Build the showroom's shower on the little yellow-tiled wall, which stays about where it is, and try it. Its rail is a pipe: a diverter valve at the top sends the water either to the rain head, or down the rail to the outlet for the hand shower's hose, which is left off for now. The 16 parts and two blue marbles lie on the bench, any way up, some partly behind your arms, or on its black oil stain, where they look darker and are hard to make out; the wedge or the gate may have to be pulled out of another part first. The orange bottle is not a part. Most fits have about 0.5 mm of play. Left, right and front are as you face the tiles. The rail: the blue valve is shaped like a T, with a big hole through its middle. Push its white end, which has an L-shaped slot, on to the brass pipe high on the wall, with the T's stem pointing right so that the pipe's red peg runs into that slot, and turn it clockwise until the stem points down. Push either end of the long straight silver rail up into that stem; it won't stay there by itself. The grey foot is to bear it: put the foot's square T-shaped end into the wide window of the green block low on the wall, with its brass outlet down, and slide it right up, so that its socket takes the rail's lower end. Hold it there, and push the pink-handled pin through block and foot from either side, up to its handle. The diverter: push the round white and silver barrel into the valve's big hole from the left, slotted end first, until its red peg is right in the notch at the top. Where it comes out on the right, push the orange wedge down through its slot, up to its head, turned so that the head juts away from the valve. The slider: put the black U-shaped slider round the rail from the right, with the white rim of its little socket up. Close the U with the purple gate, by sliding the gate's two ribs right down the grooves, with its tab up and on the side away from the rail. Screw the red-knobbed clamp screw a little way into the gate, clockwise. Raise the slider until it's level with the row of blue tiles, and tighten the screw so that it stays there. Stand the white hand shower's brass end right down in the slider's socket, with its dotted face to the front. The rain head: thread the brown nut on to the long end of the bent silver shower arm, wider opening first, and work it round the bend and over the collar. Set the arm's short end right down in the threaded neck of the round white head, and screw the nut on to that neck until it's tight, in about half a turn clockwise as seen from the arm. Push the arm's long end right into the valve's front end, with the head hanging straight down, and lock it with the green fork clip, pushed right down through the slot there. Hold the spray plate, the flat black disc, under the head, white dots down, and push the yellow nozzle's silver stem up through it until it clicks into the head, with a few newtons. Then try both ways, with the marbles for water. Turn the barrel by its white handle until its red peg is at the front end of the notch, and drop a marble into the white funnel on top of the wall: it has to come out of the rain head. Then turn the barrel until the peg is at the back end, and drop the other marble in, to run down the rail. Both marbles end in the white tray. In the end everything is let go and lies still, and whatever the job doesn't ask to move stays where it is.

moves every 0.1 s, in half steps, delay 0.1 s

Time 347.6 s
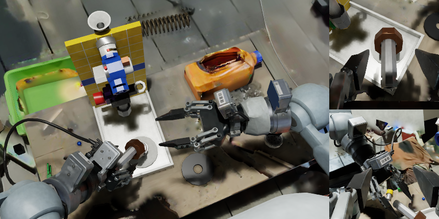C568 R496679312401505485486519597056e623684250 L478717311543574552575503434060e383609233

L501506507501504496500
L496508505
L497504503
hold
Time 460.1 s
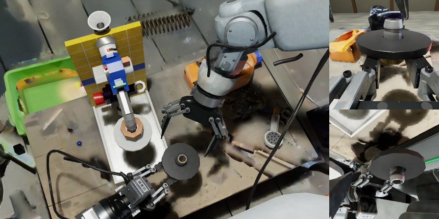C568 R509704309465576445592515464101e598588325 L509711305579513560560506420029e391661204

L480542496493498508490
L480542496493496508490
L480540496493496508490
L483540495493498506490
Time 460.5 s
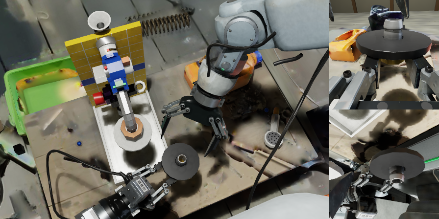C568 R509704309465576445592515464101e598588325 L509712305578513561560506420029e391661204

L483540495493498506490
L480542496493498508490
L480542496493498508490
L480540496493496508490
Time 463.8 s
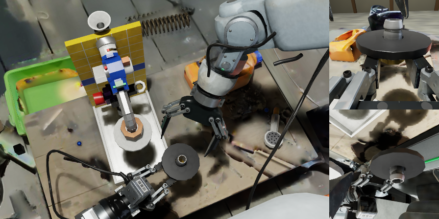C568 R509704309465576445592515464101e598588325 L509712305579513560560506420030e391661204

L482540497493496506490
L483538495493498506490
L483540495493498506490
L480540496493498508490
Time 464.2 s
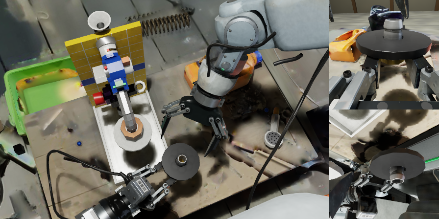C568 R509704309465576445592515464101e598588325 L509712305579513560560506420030e391661204

L480540496493498508490
L480540496493498508490
L480540496493496506490
L480540496493496506490
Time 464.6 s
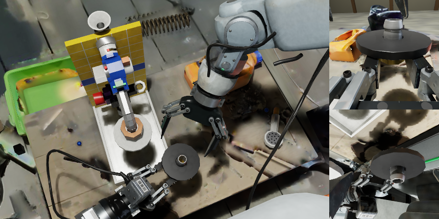C568 R509704309465576445592515464101e598588325 L509712305579513560560506420030e391661204

L480540496491498507490
L480542496493498508490
L480540496493496508490
L480540496493496506490
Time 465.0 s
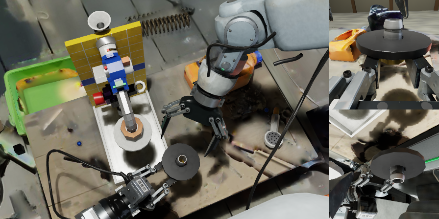C568 R509704309465576445592515464101e598588325 L509712305579514560560506420030e391661204

L483540495493498506490
L480540496493498508490
L480542496493498508490
L480540496493496506490
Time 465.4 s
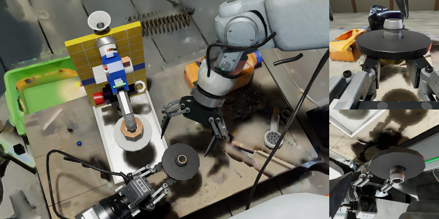C568 R509704309465576445592515464101e598588325 L509712305579513560560506420030e391661204

L480540496493496506490
L480542496493498508490
R515494510 L457552511494488504490
R529488518 L431562526497476503490
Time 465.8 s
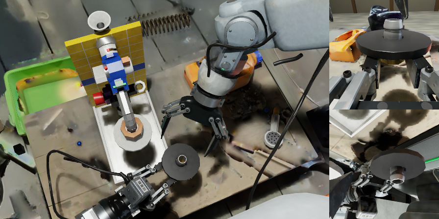C568 R509704309466576444592515464101e599588324 L508711306578512561561506421030e391662204

R533488524e547520484 L424572530495474502490
R531490525e550528483 L427568527495474502490
R525490523 L424562530497472501490
R522492520 L428560523497476503490
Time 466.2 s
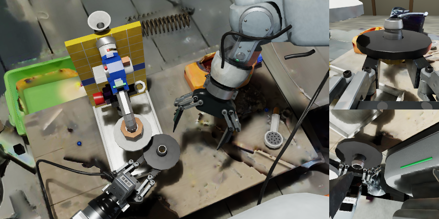C568 R516702313466576444592515464101e606591322 L497716313567508574574505433030e392664202

R515494517 L437552518494480504490
R510498513e527524491 L445540513495482502490e509508478
R508498507e529530492 L453536509495486502490e509508478
R502498505 L457540505494488504490
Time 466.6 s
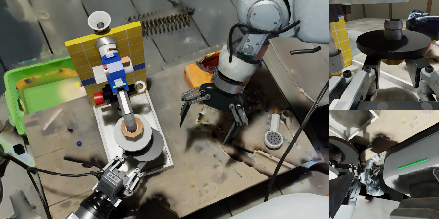C568 R519701315466576445592515464101e610593320 L488717318557504582582503442030e394666200

R502498505 L462538504493490506490
R502500505 L470538499493492506490
R500500504e515520495 L470536499493492506490
Re517524496 L471536497491494505490
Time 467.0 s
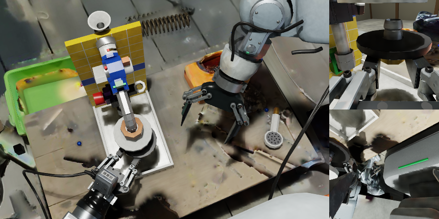C568 R520701315466576445592515464101e612596320 L485717320553503585585503447030e395666198

L470532499494494504490
L470532499493494506490e505502483
L473536498493494506490e506502481
R500500504 L480538492491496505490
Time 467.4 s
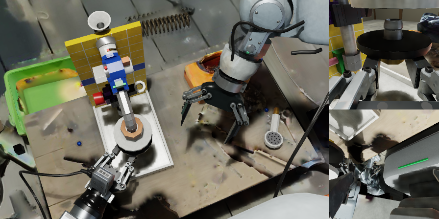C568 R519701315466576445592515464101e614599319 L482716321550502586586503450030e395667197

Re508510497 L484538491491498505490
Re508510497 L484538491493498506490
L484538491493498508490
L483540493493498508490
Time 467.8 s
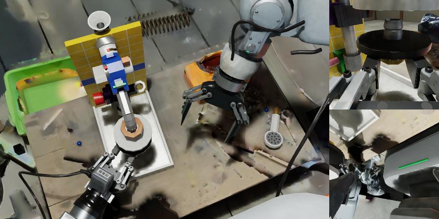C568 R519700316466576445592515464101e615600319 L482715321550502587587502450030e395667196

L483540493493498506490
L481540493491498505490
L481540493491498507490
L484540491493498508490
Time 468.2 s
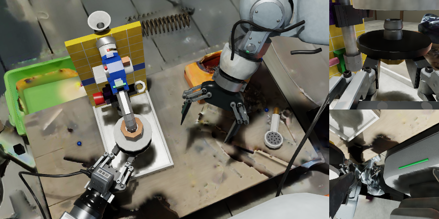C568 R519700316465576445592515464101e615600319 L482715321550502587587502450030e395667196

L484538491493498506490
L481538493493498506490
L481540493491498505490
L481542493491498507490
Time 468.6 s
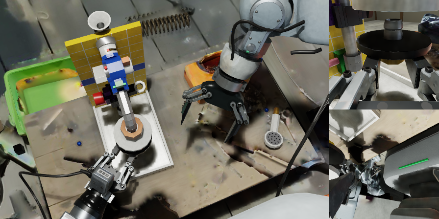C568 R519700316466576445592515464101e615600319 L482715321550502587587502450030e395667196

L500500500500500500490
L500500500
L494516498
L487536495493498506490
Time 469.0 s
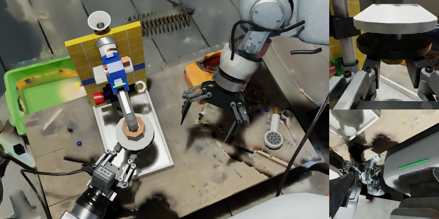C568 R519700316466576445592515464101e615600319 L484711322551498586586501449030e396668197

L485536494493498506490
L485532494493498506490
L485528494494498504490
L483528495494496504490
L481528494495496507490
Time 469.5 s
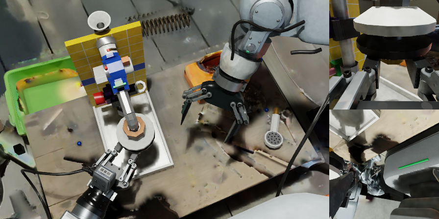C568 R519700316466576445592515464101e615600319 L484710321550497586586501450030e396668197

L483532495495498507490
L483534495493498506490
L483536495493498506490
L483536495493498506490
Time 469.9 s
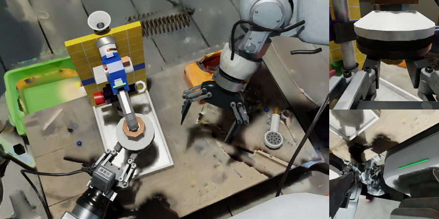C568 R519700316466576445592515464101e615600319 L484709321550497586587501450030e396667196

L483536495493498506490
L483536495493498506490
L483536495493498506490
L483536495493498506490
L487530495493498506490
L491522496495498502490
L496510499
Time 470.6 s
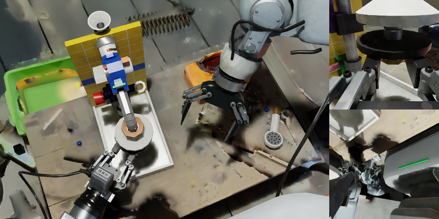C568 R519700316466576445592515464101e615600319 L482713321549500587587502451030e395667196

L499508497
L501508498
L501508498
L501508498
L501508498
L501508498
L501506498
L501504498
